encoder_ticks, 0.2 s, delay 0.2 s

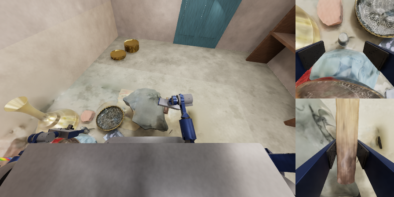R joints -85 113 81 -98 -30 80 20, 540 -167 293, 44 -8 -89, -26 -97 -4, 36. L joints -61 -61 82 -100 -35 48 11, 384 587 151, 43 -5 -90, -13 -99 -1, 85. Torso joints 55. Base. Camera 120 -1 973, 59 -1 -81, 0 -100 1
1079,3332,2971,932,1712,2959,2280,36,1360,1351,2986,908,1653,2589,2178,85,55,0,0,2048

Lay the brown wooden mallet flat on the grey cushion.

1081,3359,2955,957,1688,2939,2281,0,1359,1351,2986,908,1653,2589,2178,86,55,0,0,2048
